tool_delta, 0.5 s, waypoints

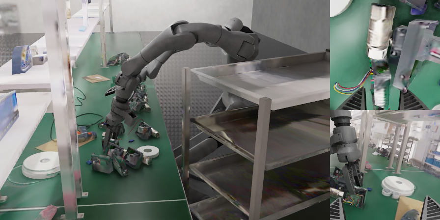R -266 619 1891, -35 17 -92, -93 -21 32, 119. L -267 747 1602, -29 94 17, -51 0 -86, 51. Camera 815, 0 34 94, 100 0 0

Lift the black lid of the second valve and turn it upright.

R500500500500500500501 L500499500500500500482
